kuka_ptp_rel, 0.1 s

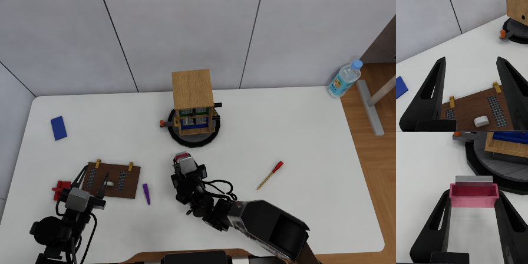R joints 56 123 -55 -43 -36 15, 358 29 63, 89 28 -35, 30 -95 -1, 44. L joints -11 70 -7 -60 -6 17, 289 259 178, 96 -28 -10, -29 -91 -29, 55. Camera 72 -12 879, 42 -1 -91, -5 -100 -1

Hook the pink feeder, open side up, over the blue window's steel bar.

R: PTP_REL {A1 -1.24, A2 0.07, A3 -2.18, A4 2.96, A5 -1.39, A6 1.03}
R: GRIP(0.0)
L: GRIP(55.2)
